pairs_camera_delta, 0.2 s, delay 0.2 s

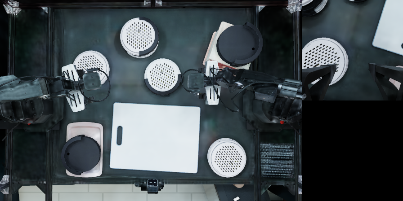R 172 -61 797, -42 3 91, 1 100 -2, 50. L -225 -45 753, 33 -6 94, 26 97 -3, 60. Camera 867, -1 -3 -100

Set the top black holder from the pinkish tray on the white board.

R: position x=+31 y=+51 z=+3 rotation rx=-0.3 ry=+0.9 rz=-0.5 grip=+1 | L: position x=-22 y=+55 z=+1 rotation rx=-0.3 ry=-2.2 rz=-2.3 grip=+1
